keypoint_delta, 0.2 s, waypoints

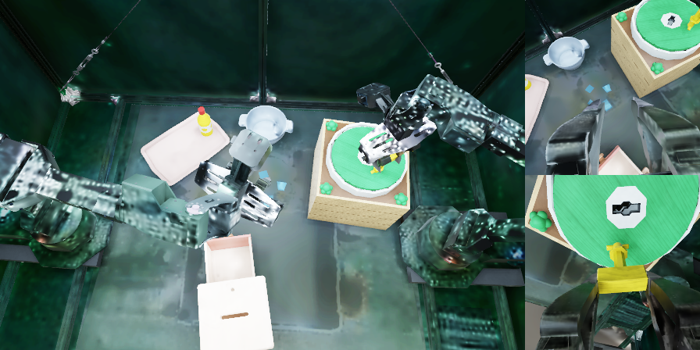R 254 655 330, -1 100 -1, 88 1 47, 42. L -4 604 265, 41 65 64, 84 0 -54, 27. Camera 927, 0 91 41, 100 -1 0

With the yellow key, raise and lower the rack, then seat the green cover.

R498500506536501520461500480 L500500500504500498496500503
